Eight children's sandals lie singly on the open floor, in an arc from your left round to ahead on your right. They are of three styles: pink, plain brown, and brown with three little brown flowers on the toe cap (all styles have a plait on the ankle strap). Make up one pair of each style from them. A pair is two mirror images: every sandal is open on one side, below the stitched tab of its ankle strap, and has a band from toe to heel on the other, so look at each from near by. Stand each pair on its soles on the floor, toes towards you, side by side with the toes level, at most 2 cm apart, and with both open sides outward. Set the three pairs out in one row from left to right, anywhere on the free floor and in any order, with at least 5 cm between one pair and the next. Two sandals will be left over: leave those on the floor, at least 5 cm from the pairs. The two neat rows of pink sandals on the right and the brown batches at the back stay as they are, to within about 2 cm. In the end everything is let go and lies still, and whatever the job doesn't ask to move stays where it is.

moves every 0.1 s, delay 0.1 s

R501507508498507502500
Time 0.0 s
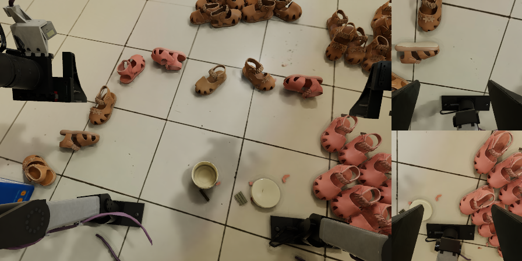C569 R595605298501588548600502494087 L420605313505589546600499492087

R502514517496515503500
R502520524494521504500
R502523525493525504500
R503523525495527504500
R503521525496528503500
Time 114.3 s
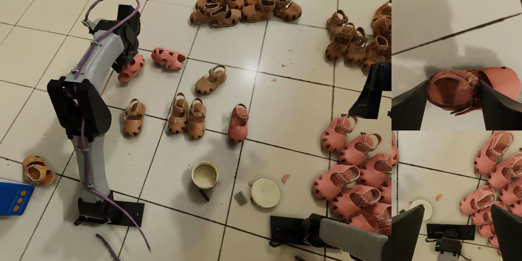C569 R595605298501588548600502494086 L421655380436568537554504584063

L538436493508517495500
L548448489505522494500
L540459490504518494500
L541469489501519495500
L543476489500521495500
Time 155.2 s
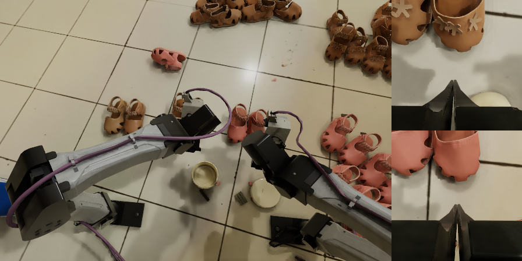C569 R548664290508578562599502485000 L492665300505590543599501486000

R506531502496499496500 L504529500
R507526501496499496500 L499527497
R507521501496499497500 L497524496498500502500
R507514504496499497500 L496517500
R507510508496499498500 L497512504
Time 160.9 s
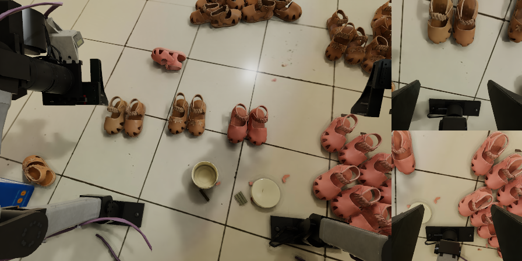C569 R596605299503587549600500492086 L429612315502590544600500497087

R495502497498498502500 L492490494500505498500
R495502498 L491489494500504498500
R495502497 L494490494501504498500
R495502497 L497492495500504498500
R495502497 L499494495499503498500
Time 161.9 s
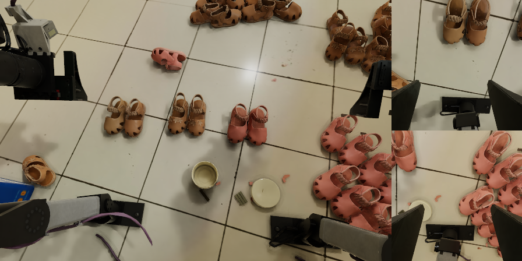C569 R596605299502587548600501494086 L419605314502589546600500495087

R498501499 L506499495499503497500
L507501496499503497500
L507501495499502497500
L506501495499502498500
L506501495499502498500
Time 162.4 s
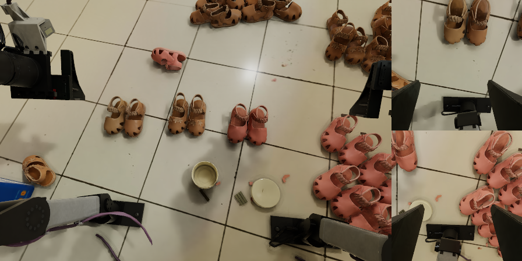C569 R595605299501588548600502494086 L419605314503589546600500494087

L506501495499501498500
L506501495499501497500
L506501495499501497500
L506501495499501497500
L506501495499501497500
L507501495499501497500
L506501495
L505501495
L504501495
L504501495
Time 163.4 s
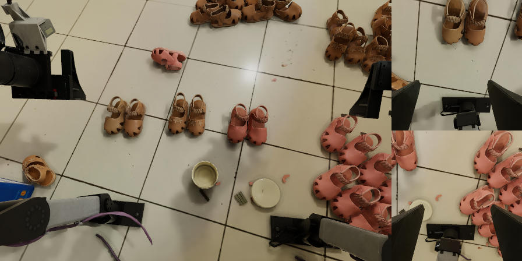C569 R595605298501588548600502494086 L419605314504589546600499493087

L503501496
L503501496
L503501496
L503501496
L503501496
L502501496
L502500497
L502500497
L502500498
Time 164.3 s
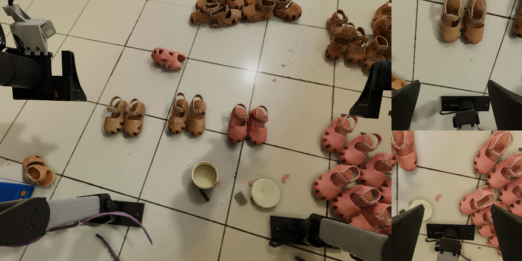C569 R595605298501588548600502494086 L420605314505589546600498493087

L501500498
L501500498
L501500498
L501500498
L501500498
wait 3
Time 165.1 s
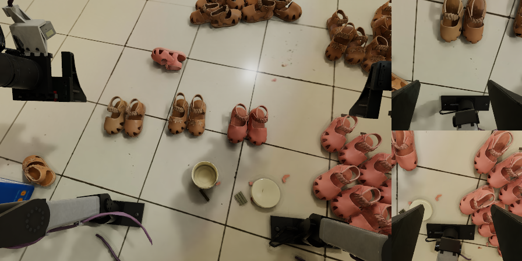C569 R595605298501588548600502494086 L420605313505589546600498493087

hold
hold
hold
hold
hold
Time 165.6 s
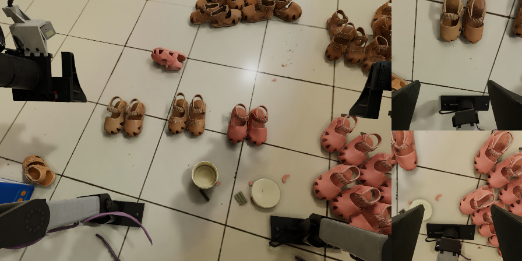C569 R595605298501588548600502494086 L420605313505589546600498493087

done
